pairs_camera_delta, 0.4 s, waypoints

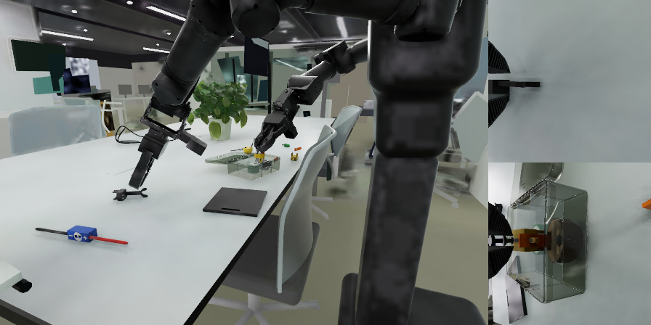R 56 -53 953, -53 77 -37, 74 20 -65, 11. L -293 55 738, -47 85 21, 6 27 -96, 22. Camera 297, -1 -96 -28

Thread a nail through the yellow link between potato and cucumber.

R: position x=+0 y=+1 z=+1 rotation rx=+0.0 ry=+0.5 rz=+0.1 grip=+12 | L: position x=+0 y=+0 z=+0 grip=+1
